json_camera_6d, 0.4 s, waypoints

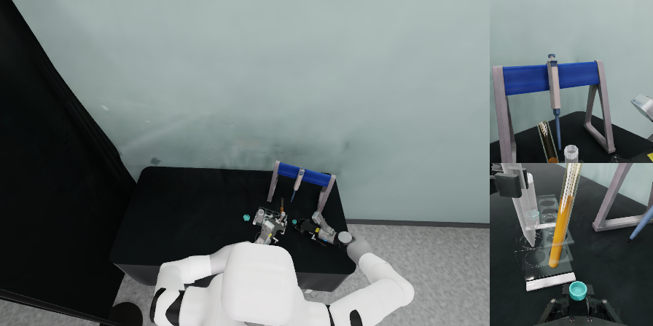R 266 315 1266, -77 -19 60, 56 -64 52, 21. L 178 261 1163, 61 -57 55, 79 49 -38, 14. Camera 1215, 1 -63 -78
{"right": {"position": [0.266, 0.315, 1.266], "rotation": [-0.290, -0.741, -0.606, 0.563, -0.644, 0.518], "gripper": 0.021}, "left": {"position": [0.178, 0.261, 1.163], "rotation": [0.056, -0.666, -0.744, 0.788, 0.487, -0.376], "gripper": 0.014}}

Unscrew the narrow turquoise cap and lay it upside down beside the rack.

{"right": {"position": [0.267, 0.327, 1.277], "rotation": [-0.290, -0.744, -0.602, 0.563, -0.641, 0.522], "gripper": 0.000}, "left": {"position": [0.177, 0.280, 1.186], "rotation": [0.060, -0.669, -0.741, 0.789, 0.487, -0.376], "gripper": 0.000}}
